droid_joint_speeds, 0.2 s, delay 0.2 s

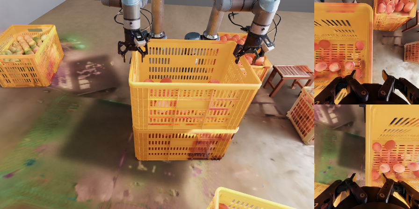R joints 80 -85 86 -97 -88 -14, 575 -156 633, 12 1 -99, -9 100 0, 84. L joints 100 -81 79 -87 -90 5, 526 427 636, 0 0 -100, -9 100 0, 86. Camera 1460 4 1199, -72 -2 -70, -6 100 3

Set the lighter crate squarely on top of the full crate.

[0.00, 0.00, -0.04, 0.03, 0.00, 0.00, 0.00, 0.00, 0.00, -0.05, 0.04, 0.00, 0.00, 0.00]
